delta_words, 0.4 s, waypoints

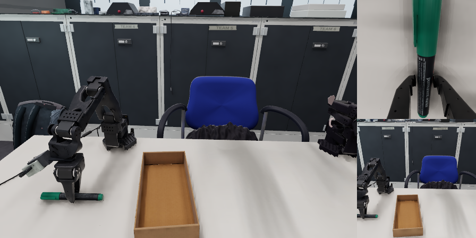R -234 371 390, -2 99 -10, 0 10 99, 16. Camera 387, 1 41 91, 100 -1 0

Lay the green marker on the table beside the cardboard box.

R right 11 up 33 near 2 tipaway 3 cw 5 tipright 1 close 4
